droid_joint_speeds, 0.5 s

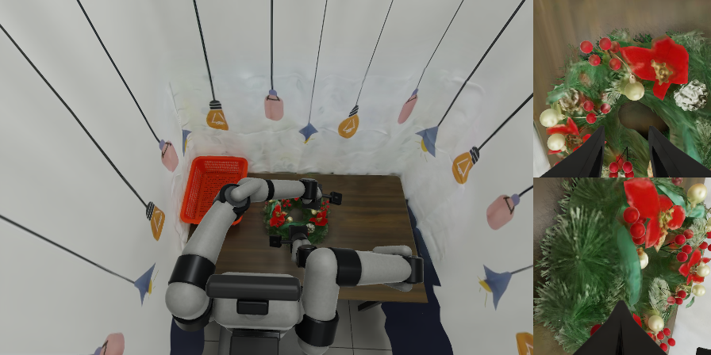R joints -38 64 -92 -136 -14 59 7, 316 -121 111, 63 11 -76, 77 5 64, 0. L joints -81 -17 -95 -61 49 42 -29, 422 -193 155, 12 -19 -97, -98 15 -15, 34. Camera -106 -37 1244, 51 3 -86, 4 -100 -1

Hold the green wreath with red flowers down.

[0.01, 0.00, 0.01, 0.00, -0.01, 0.00, -0.02, 1.00, 0.08, -0.07, -0.02, 0.09, -0.04, -0.01, 0.00, 0.63]
